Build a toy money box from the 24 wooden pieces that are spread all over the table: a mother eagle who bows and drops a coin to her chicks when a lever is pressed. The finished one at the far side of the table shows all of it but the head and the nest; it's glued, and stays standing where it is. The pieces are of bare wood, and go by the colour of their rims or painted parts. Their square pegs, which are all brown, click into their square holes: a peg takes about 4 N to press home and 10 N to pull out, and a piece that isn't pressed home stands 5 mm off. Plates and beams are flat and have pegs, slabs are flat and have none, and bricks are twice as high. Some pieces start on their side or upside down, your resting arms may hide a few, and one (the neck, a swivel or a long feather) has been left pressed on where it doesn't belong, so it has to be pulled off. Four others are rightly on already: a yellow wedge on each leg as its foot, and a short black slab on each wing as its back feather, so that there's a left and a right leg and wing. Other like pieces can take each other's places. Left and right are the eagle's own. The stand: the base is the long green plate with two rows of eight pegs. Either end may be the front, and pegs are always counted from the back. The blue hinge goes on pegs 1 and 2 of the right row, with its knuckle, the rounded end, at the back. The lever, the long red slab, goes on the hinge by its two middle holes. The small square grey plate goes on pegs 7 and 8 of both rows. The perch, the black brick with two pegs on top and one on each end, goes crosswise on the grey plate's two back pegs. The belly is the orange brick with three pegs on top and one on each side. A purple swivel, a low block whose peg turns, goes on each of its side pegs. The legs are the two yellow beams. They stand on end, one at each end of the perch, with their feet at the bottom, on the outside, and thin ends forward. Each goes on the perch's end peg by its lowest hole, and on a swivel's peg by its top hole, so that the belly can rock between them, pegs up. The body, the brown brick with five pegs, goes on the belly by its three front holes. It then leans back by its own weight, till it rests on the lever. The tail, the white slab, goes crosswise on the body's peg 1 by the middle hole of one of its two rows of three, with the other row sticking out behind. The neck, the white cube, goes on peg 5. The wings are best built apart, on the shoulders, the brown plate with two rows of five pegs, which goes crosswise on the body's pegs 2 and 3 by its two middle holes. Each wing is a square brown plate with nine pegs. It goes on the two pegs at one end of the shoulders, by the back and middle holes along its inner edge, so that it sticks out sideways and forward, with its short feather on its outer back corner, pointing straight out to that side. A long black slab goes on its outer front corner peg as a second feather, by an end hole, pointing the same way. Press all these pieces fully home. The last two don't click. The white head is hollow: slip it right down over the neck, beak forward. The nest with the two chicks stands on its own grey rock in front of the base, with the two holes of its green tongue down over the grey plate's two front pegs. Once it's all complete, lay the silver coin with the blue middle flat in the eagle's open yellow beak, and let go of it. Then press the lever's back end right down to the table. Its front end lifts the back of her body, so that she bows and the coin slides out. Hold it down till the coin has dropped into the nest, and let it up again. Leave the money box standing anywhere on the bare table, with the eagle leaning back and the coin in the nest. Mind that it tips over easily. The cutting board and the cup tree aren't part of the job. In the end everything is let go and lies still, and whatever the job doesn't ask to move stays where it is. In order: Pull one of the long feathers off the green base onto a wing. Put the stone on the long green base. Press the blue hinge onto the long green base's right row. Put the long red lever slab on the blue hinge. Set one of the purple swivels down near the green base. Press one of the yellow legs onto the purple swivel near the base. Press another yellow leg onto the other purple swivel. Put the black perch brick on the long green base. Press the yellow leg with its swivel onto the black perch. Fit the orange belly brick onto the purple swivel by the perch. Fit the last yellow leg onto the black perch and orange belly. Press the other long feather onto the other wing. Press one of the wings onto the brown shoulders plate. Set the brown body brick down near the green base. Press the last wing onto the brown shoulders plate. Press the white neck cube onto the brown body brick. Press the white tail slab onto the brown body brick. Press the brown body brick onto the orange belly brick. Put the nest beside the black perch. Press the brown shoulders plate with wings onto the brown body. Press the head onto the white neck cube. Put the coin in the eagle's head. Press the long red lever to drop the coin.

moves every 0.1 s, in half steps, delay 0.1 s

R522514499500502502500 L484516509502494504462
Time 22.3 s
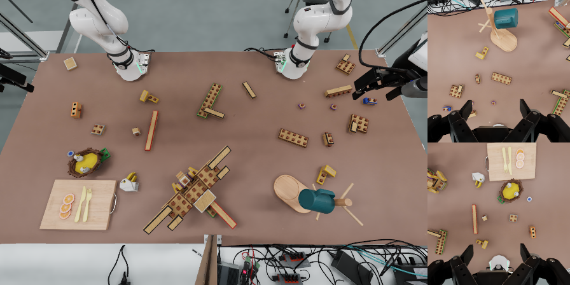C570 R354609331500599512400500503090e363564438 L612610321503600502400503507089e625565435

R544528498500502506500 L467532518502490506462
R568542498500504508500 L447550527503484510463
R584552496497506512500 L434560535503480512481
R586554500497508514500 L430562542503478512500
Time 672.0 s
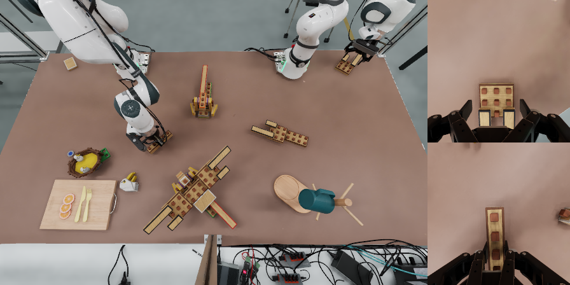C570 R423728333499600499428500570032e380581406 L712715460499600500423499564089e630570491

R504524496
R504520496
R504516494
R504514494
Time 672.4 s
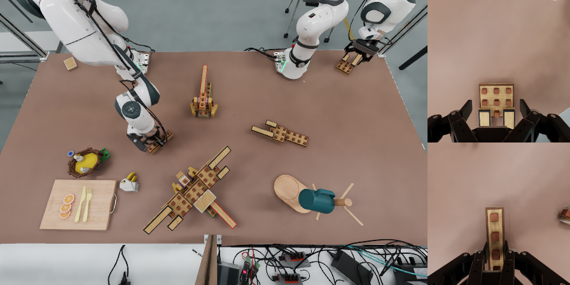C570 R423729333499600499428500570032e380582405 L712715460499600500423499564089e630570491

R504514494
R504514494
R504514494
R504510494
R504506492
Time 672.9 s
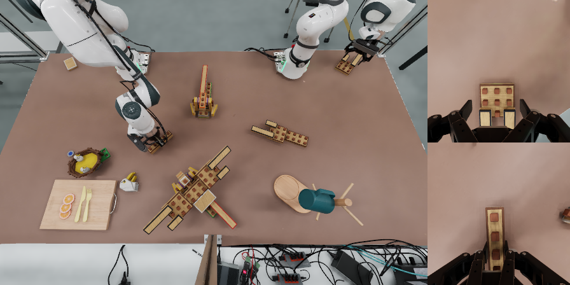C570 R423731333499600500428500570032e380582405 L712715460500600500423500564089e630570491

R502502494
hold
hold
hold
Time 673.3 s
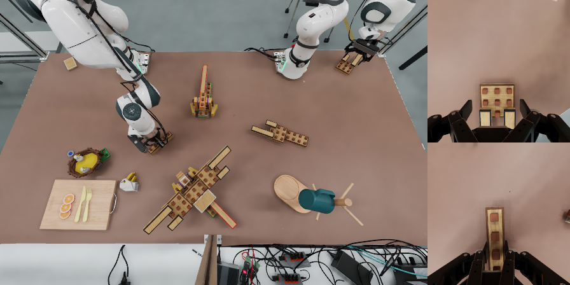C570 R424731332499600499429500570032e380583404 L712715460500600500423500564089e630570491

hold
R500498502
R500496502
R500496502502500500522
R500496502502500500522
R500496502502500500522
R500496502502500500516
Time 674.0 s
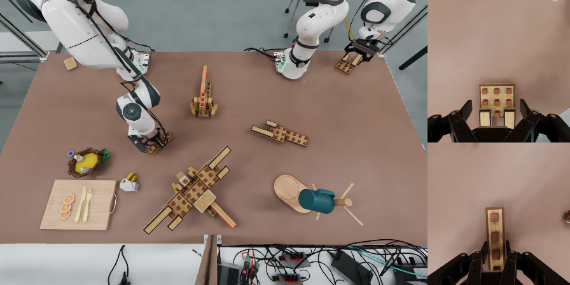C570 R424731332500600499428500570045e380583404 L712715460499600500423500564089e630570491

R498496504
R498498504
R498498504
R500498504
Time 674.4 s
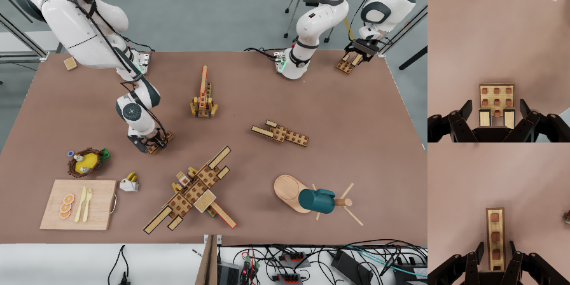C570 R424731332499600499428500570054e380583404 L712715460499600500423500564089e630570491

hold
hold
hold
hold
R502492502
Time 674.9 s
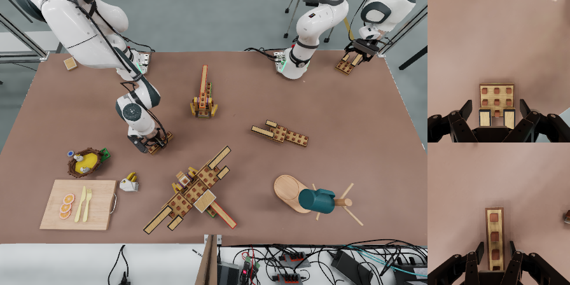C570 R424731332499600500428499570054e380583404 L712715460499600500423500564089e630570491

R500488502
R500476502
R500464502
R500448504
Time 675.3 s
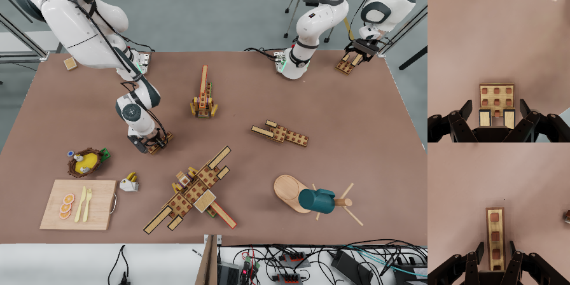C570 R424731332499600500428499570054e380583404 L712715460499600500423500564089e630570491

R498432504
R496422506
R494416508
R493434510
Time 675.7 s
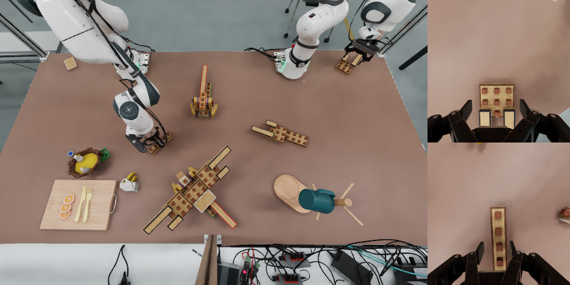C570 R425724331500600501428499570054e379580407 L712715460499600500423500564089e630570491

R491456510
R491476512
R491490514
R491494514
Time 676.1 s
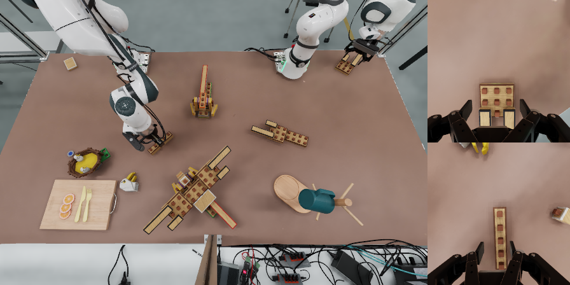C570 R425718331500600500428499570054e378577410 L712715460499600500423500564089e630570491

R491494514
R491494514
R493492512
R496490508
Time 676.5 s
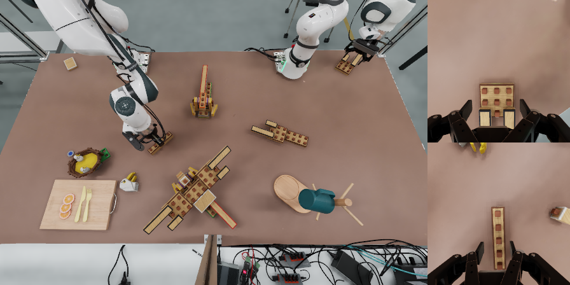C570 R424718332499600501428499570054e378577411 L712715460499600500423500564089e630570491

R498492504
R500496500
hold
R502504496
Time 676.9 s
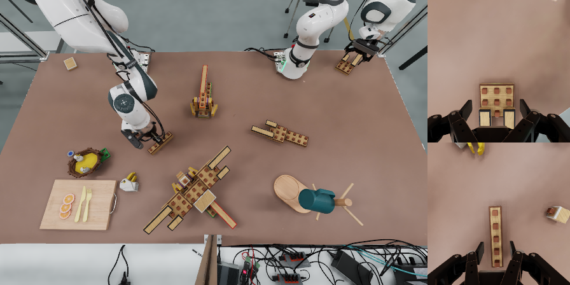C570 R423716333499600500428499570054e378576412 L712715460499600500423500564089e630570491

R502504494
R502504496
R502504496
R502504496
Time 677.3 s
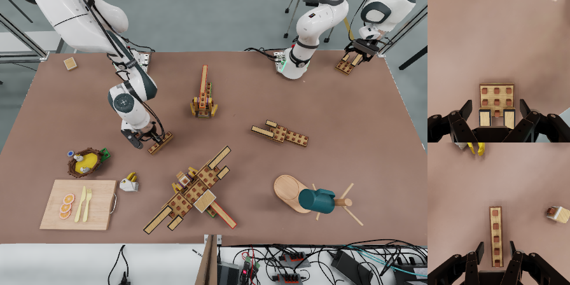C570 R424716333499600500428500570054e378576413 L712715460499600500423500564089e631570491

R502504498
R502504498
R502504498
R502504498
R502504498
R502504498
R502504498
R502504498
R502504498 L498526502
R502504496 L498546502
R502502496 L498550500
L498560502
R502500496 L498558504506502498500
R502498496 L500554506508502498500
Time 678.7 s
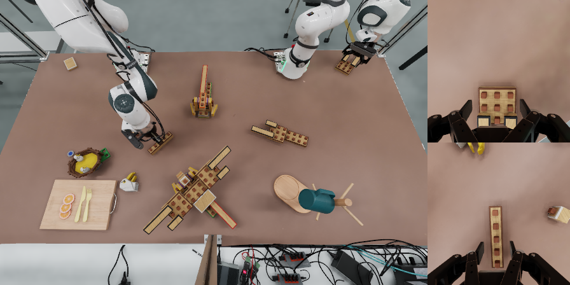C570 R424717333500600500428500570054e378576412 L712720459499600497422501563089e635570490

R502498496 L501542510508502498500
R502498496 L503532512508500498500e555492449
L507524512506498498500e542498466
L511520513506496496500
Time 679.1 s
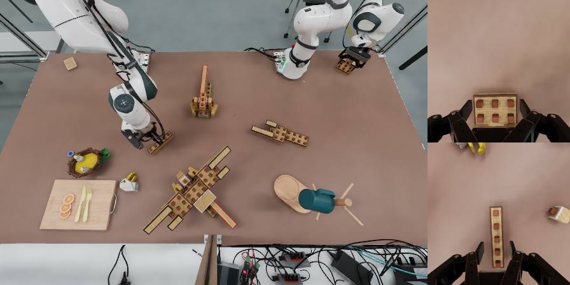C570 R424717332500600500428500570054e378576412 L710727458498600498424500565089e645570485

L517516513504496494500
L521514511504498494500
L523512511504498494500
L519508511506496494500
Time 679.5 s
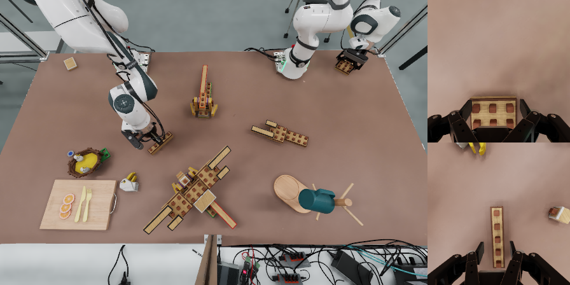C570 R424717332500600500428500570054e378576412 L709730459498600498424500565089e649571484

L520504509504496494500
L522498505502496494500e508500496
L524496505502498494500e504500496
L524494505502496494500
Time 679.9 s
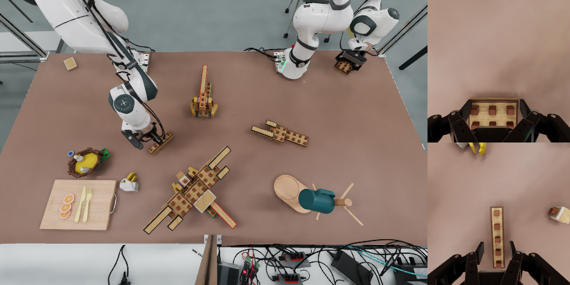C570 R424717332500600500428500570054e378576412 L709732459497600500424498565089e651571484

L524494505500496494500
L520496503
L514498501
L506498500
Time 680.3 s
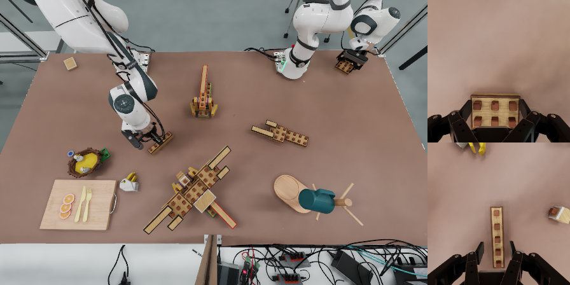C570 R424717332500600500428500570054e378576412 L711731460499600500423499564089e651571484

hold
hold
hold
L498500500502500500494
L498500502502500500494
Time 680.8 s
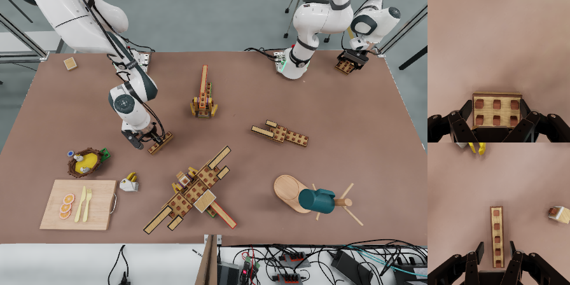C570 R424717332500600500428500570054e378576412 L712731460500600500423500563089e652571484

L498500502502500500494
hold
hold
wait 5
L498500502500500500460
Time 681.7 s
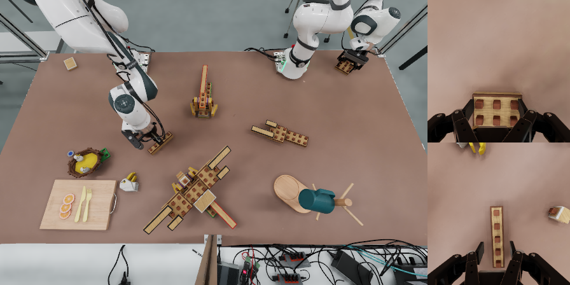C570 R424717332500600500428500570054e378576412 L712731460500600500423500563083e652571484

L498500500500500500460
L498500500500500500460
L498500498500500500460
L498500498500500500460
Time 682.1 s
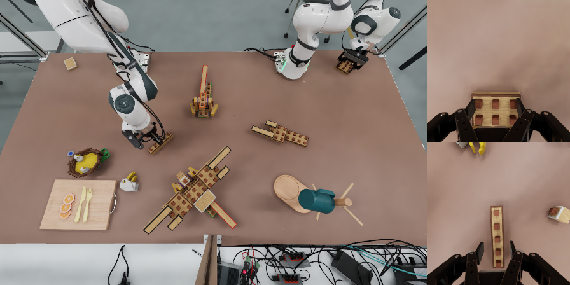C570 R424717332500600500428500570054e378576412 L712731460500600500423500563077e652571483

L498500498500500500460
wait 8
R494484502504494502506 L500494500
R488468501508486502506 L500488500
R476466501516474505506 L500474500
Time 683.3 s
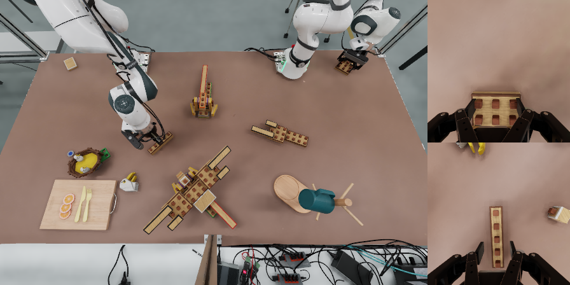C570 R424717333499600501428498569057e378576412 L711731460500600501423500564077e651571483

R466466500522466505500 L500462504
R456476500526462503500 L520452507e449490509
R454486498528460501500 L538450508e459498526
R462496498528462497500 L545446482498508504490
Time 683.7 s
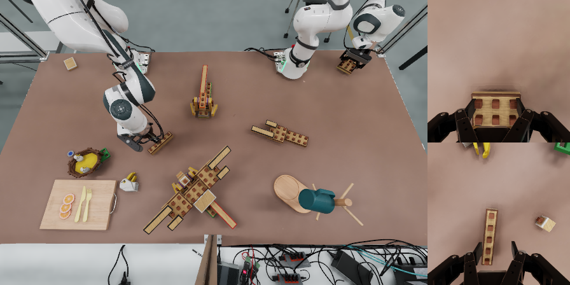C570 R418712333493599511418488556060e377576412 L712726459501600502422500563077e647569481

R470506496526466495500 L551438453494514502490
R480512495524470495500 L550432428490520501490
R484516495524474493500 L535434414488520501490
R484514493524474493500 L519438407488522503490
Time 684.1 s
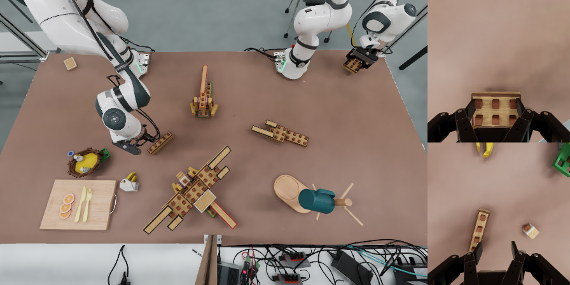C570 R411710334489597522410481539060e376578409 L717721453501600506427496568077e645568480

R482514493522474493500 L505442404486520503490
R486512491518480493500 L504452424488516503490
R486512491518480493500 L496454424488514501490
R482512491518480493500 L490454421488516503490
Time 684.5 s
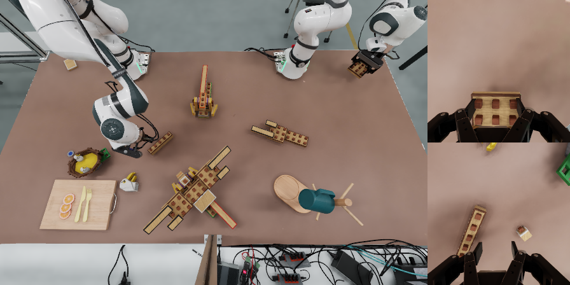C570 R408710334487594530406478526060e375581405 L717716441501600505435497576077e644568482

R478512491520476493500 L481454407488516503490
R483514489516480495500 L480460419488514503490
R481516489516480493500 L474462413488514505490
R479516489518478493500 L469464410490514505490
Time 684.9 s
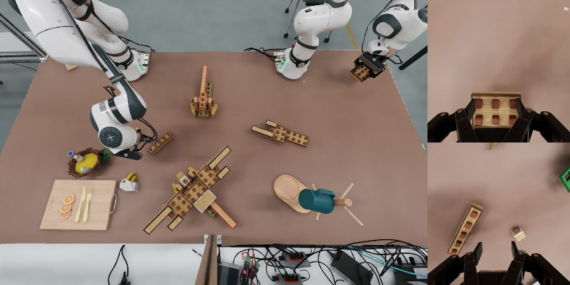C570 R405710334485592537404478515060e374583402 L715713431502600505442497581077e643568482

R473516489520476493500 L463462400490516505490
R477516487516480495500 L470464414490512505490
R475518485516480495500 L466464414490514505490
R473520485518478495500 L464464414492514506490
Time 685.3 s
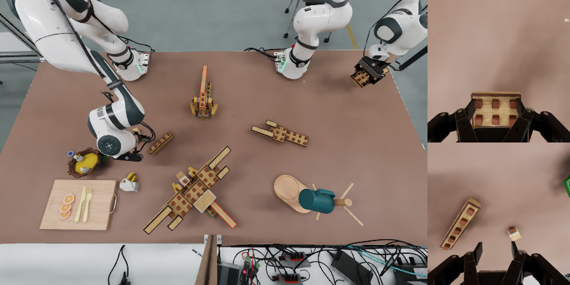C570 R402710335484589544402480506060e374586399 L710711421502600504448497586077e645568481

R469520486520474493500 L459464406492516506490
R473520485516480495500 L464466420492512506490e515514529
R473522485516480493500 L462466418492514506490e517512525
R471524486516478493500 L460466416492514506490
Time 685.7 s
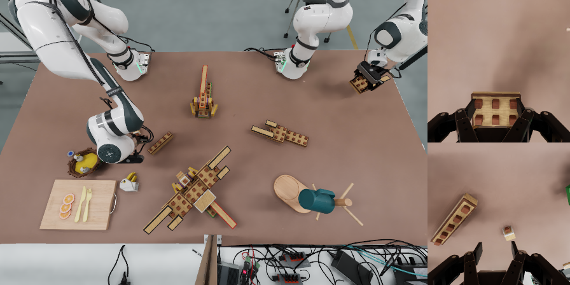C570 R399711335482585550402482495060e373590395 L705710410502600504456497590077e647568478

R468524490520476491500 L457464408492518506490
R475524489516480493500 L466464422492514506490
R476526491516480493500 L464466420494514506490
R478530495518480491500 L464468418494514506490
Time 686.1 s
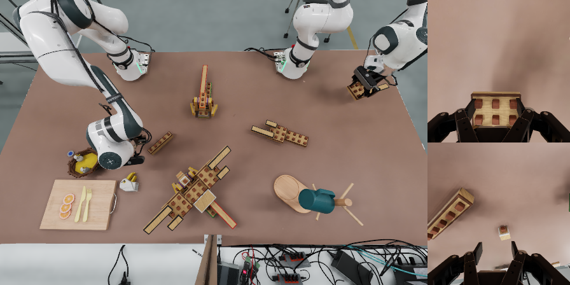C570 R395712336480580557402487483060e373595391 L697709399502600503466498594077e649568475

R478530499520478491500 L461468412494516504490
R480528497516482491500 L472470424496514504490
R480532497514482491500 L470474422496514502490
R482534501514484491500 L468478420498514502490
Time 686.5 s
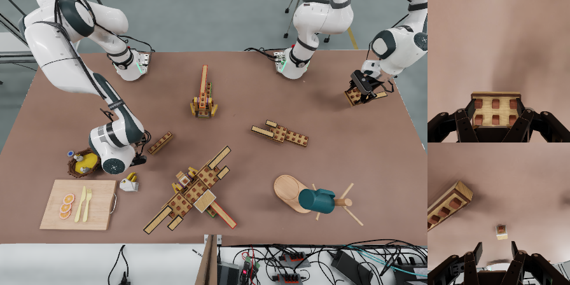C570 R394715337478575562404493474060e373599388 L689708389501600501474499597077e651568472

R480534507516482491500 L462480414498516502490
R482530503512486493500 L472480424498514500490
R486524497508490494500 L470482422498516500490
R488518491504494496500 L466484420498518500490
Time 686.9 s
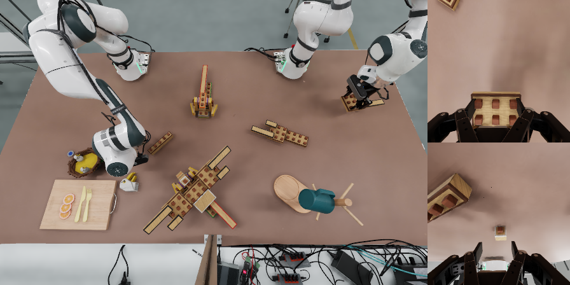C570 R392718339476571566405498468060e373603386 L682708380500600501481499598077e652567466

R491512489502494496500 L458484414498520500490
R491510489 L468484424498518500490
R491512489 L466486424498518500490
R492512492 L462486422496520502490
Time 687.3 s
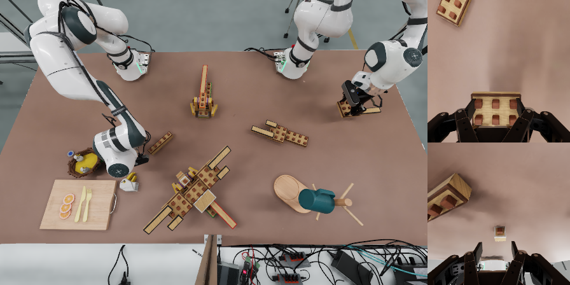C570 R392718339475570567406499466060e373604385 L673709371501600502489498599077e651566457

R494510496 L454488416496522502490
R496508498 L466486426496518502490
L464488426498520502490
L460490424498520502490
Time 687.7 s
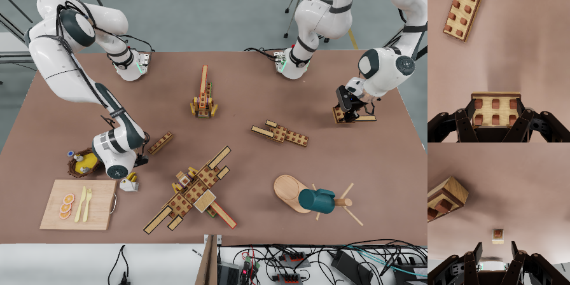C570 R391720338476570567406500466060e371605384 L665709363501600502498498600077e647565449

R502496500 L450490419496522502490
R502496500 L460488428496520500490
L456490428496520500490
L452490427498520502490
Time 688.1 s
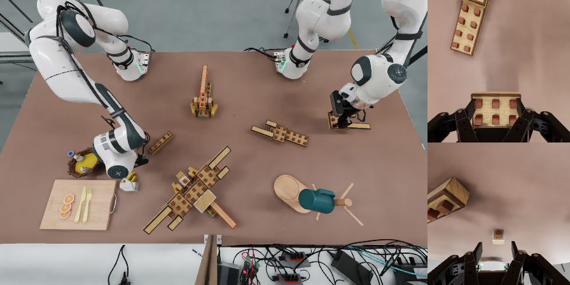C570 R391720338476570567406501465060e371606384 L656710355501600502507498600077e639565440

L442490421496524502490
L456490430496520500490
L448492429496520500490
L440496427498522502490
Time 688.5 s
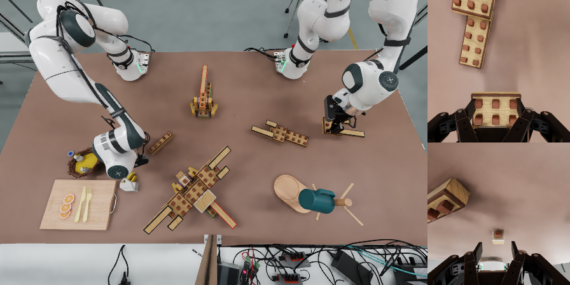C570 R391720338476570567406501465060e371606384 L649711349501600501514498599077e630565433

L430496422498524504490
L441494431498520504490
L443500435498520504490
L447502439498518504490
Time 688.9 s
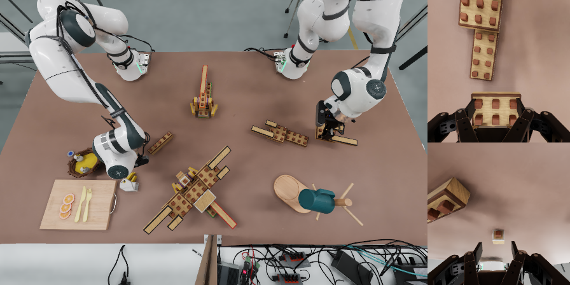C570 R391720338476570567406501465060e371606384 L639713342503600501523499597077e620568427

L449500443500518506490
L455498446498516508490
L465494450498514508490
L472496457497512510490
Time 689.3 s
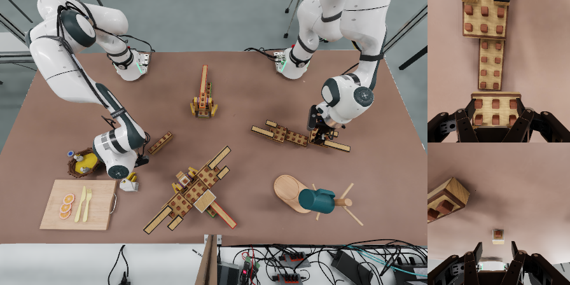C570 R391720338475570567406500465060e371606384 L632717337505600501530498595077e612571422

L478496463497510510490
L480496465497508510490
L482494465497508510490
L482494465497508510490
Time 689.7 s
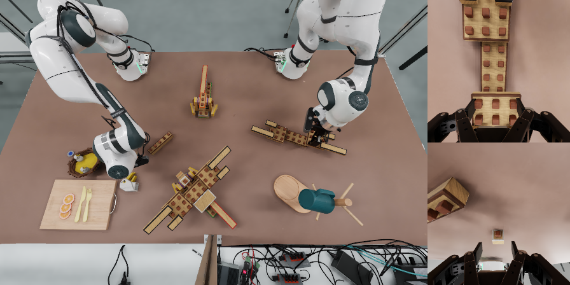C570 R391720338475570567406500465060e371606384 L629720335505600502534497594077e609573419

L480494463497508510490
L480494463495506510490
L482490465495506510490
L486486467495506510490
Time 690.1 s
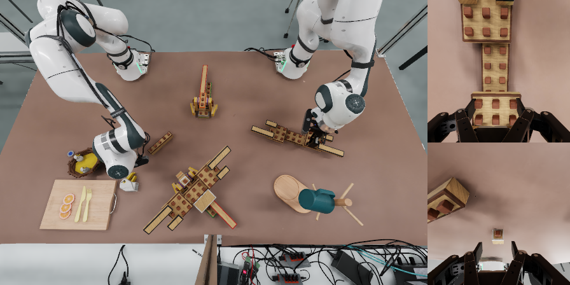C570 R391720338475571566406500465060e372606384 L628722335505600502536496593077e607575417

L490482467495504510490
L490478467493504510490
L490478467493504512490
L488478469493504512490
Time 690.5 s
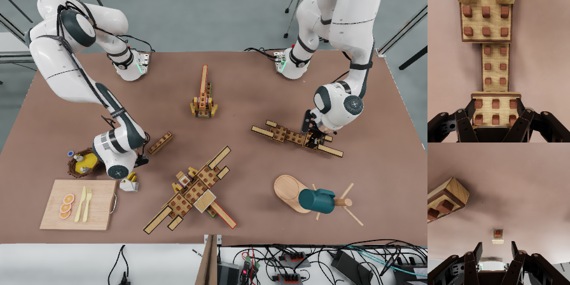C570 R391719338475571566406500465060e372606384 L627723334505600502536496593078e606576416

L491478474495504510490
L493482484498502506490
L492488496
L490492505
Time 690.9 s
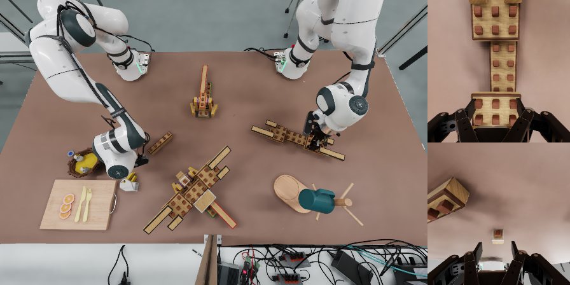C570 R391719338475571566406500465060e372606384 L627721330503600499537500593078e607576416

L489496509
L494496508
L496496508
L498498506
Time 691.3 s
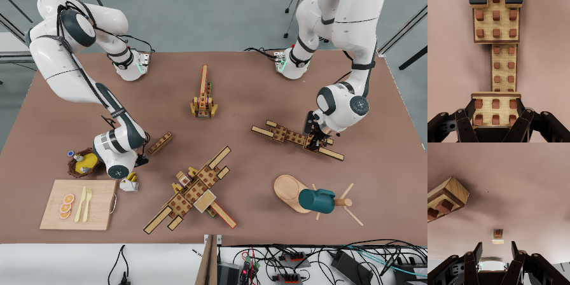C570 R391720338475570567406500465060e372606384 L626720330501600500537499593078e607576416

L500500506
L502502506
L504502506
L504502506
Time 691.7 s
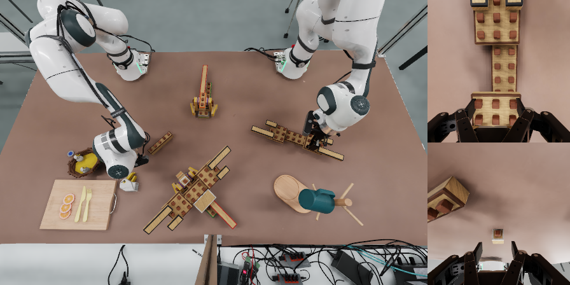C570 R391720338475570567406500465060e372606384 L625720330501600500537500593078e608575416

L502502504
hold
hold
hold
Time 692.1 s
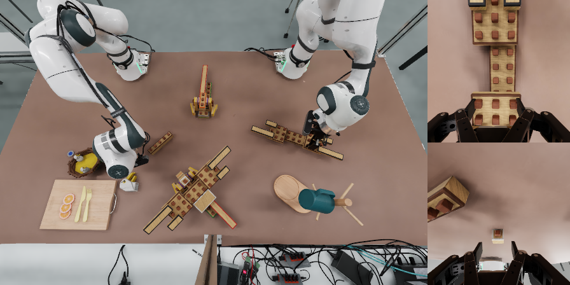C570 R391719338475570567406500465060e372605384 L626720331501600501537499593078e608575416

hold
L500502498
L498506498
L498510498
L498516498
L498520498
L500522496
L502520494
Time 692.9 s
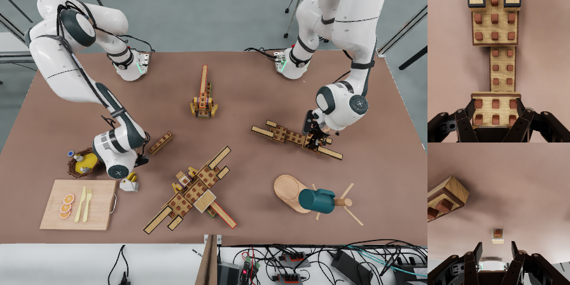C570 R391719338475570567406500465060e372605384 L625721331500600500537500593078e608575416

L506518494
L506516492
L506516492
L506516492
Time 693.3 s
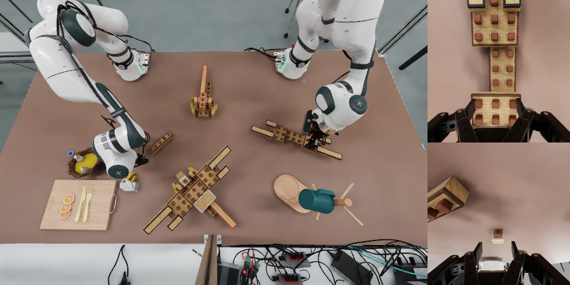C570 R391719338475570567406500465060e372605384 L625721331500600500537500593078e608575416

L506516492
L506516492
L506512494
L502508492
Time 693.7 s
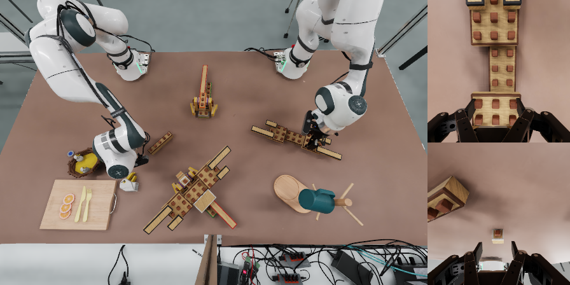C570 R391719338475570567406500465060e372605384 L625723331500600500537500593078e607576415

L501502490
L499498490
L498496492
L498496498
